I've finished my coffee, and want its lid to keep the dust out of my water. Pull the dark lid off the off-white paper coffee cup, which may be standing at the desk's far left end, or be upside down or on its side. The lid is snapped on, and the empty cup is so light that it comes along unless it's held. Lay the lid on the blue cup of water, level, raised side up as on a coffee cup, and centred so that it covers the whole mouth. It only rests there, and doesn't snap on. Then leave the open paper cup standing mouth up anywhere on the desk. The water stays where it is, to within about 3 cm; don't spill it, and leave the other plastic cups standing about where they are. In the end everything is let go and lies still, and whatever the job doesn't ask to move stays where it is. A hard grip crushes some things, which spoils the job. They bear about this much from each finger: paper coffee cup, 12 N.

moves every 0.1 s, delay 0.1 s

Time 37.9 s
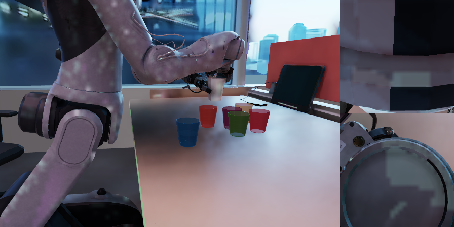C513 R555516517504542590597521486098e491503412 L556534509565534432428500430078e451471575

R499501499503500504500
R499501499503500504500e503500495
R498502499502499503500e503500494
R499504498
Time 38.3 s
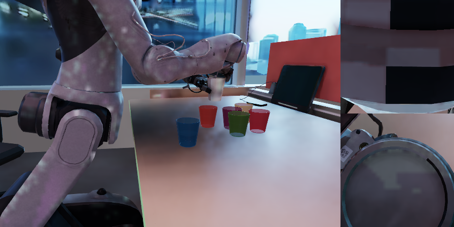C513 R555515517502538592596526487098e491503411 L556534509565534432428500430078e451471575

R499503500
R498503500
R498504500
R498503500
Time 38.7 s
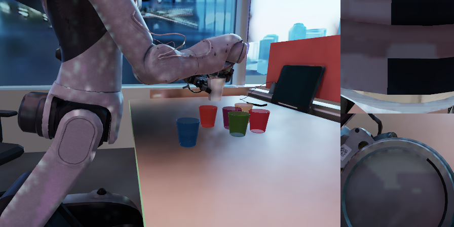C513 R555516517502539592596526487098e491503411 L556534509565534432428500430078e451471575

R499502499
hold
hold
hold
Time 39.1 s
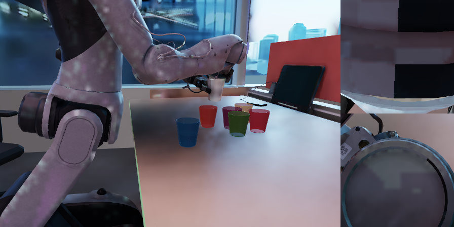C513 R554516516501539592596527488098e491503411 L556534509565534432428500430078e451471575

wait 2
R500499500
R501499500
R501498500
R501498499
R501497499
R502497499
R502497499
R503497499
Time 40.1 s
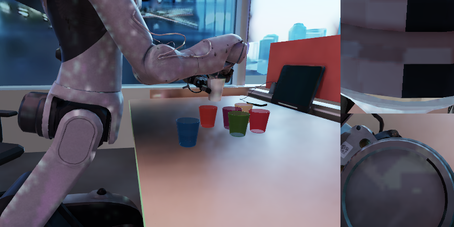C513 R554516516501539592596527488098e492503410 L556534509565534432428500430078e451471575

R503496499
R502497499e504499495
R502498500e503499495
R501498500
R501497500
